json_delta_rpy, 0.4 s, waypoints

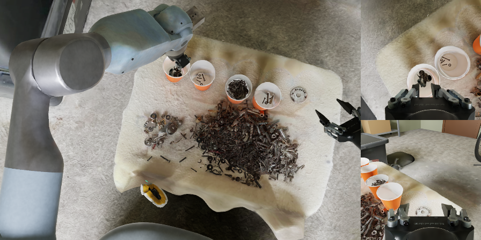R 584 -307 138, 64 58 -50, 68 -74 1, 66. L 614 126 115, 13 0 -99, -56 -82 -7, 24. Camera 132 -10 1302, 26 7 -96, 25 -97 0

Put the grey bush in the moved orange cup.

{"right": {"position": {"x": 0.1, "y": -0.1, "z": 0.0}, "rotation": {"roll": 0.0, "pitch": -0.1, "yaw": 0.0}}, "left": {"position": {"x": -52.0, "y": 11.3, "z": 56.3}, "rotation": {"roll": -0.2, "pitch": 0.2, "yaw": -0.1}, "grip": 0.22}}
